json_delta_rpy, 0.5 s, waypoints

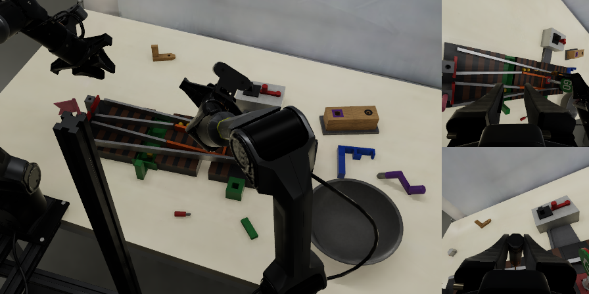R 357 2 174, 85 28 -45, 5 -89 -46, 19. L 291 247 207, 40 -43 -81, 28 -78 56, 28. Camera -360 -317 960, 57 25 -78, 40 -92 0

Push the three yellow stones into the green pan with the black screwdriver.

{"right": {"position": {"x": -0.3, "y": 14.7, "z": 1.1}, "rotation": {"roll": 0.0, "pitch": 1.3, "yaw": 0.5}, "grip": 0.00}, "left": {"position": {"x": -0.2, "y": 0.1, "z": -0.4}, "rotation": {"roll": 0.0, "pitch": 0.0, "yaw": -0.1}}}
